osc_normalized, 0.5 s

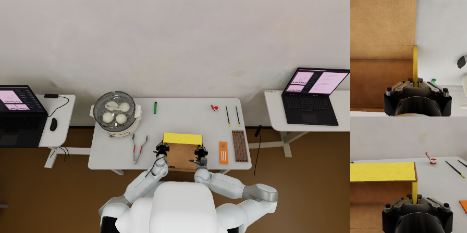R 496 -190 68, 88 -3 -47, -3 -100 0, 9. L 507 76 73, 82 -3 -57, 4 100 -1, 9. Camera 58 -16 1413, 43 1 -90, 3 -100 0

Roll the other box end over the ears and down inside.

[-0.004, 0.003, 0.006, 0.004, -0.002, 0.009, 0.33, 0.000, 0.000, 0.000, 0.000, -0.001, 0.004, 1.00]
